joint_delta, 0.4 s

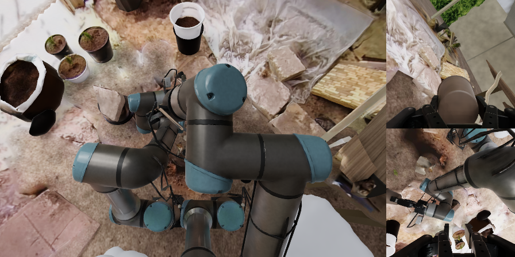R joints 88 -109 64 301 -65 -31, 304 82 593, 24 42 -87, -55 80 23, 30. L joints 82 -69 121 -199 -154 -210, 525 -37 229, 23 -94 -24, -43 -32 85, 66. Camera 80 -3 1160, 29 1 -96, -1 -100 -1

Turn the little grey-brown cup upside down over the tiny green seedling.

R530480492479495556501 L500500500500500500460
